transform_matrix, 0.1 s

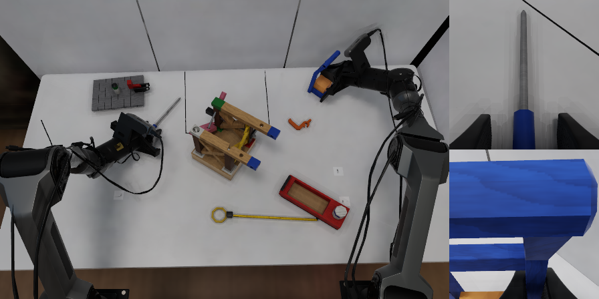R 630 -298 55, 61 61 -50, 71 -70 0, 10. L 476 221 11, 69 -50 -53, -59 -81 0, 41. Camera 1 4 861, 43 1 -90, -3 -100 -2
right matrix: 0.357 0.709 0.608 0.630 0.355 -0.705 0.614 -0.298 0.864 -0.003 -0.504 0.055; gripper: 0.010
left matrix: 0.428 -0.588 0.686 0.476 -0.308 -0.809 -0.501 0.221 0.850 0.003 -0.527 0.011; gripper: 0.041

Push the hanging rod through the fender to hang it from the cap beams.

right matrix: 0.357 0.709 0.608 0.630 0.354 -0.705 0.614 -0.298 0.864 -0.004 -0.503 0.055; gripper: 0.000
left matrix: 0.428 -0.588 0.687 0.477 -0.308 -0.809 -0.500 0.222 0.850 0.003 -0.528 0.011; gripper: 0.038
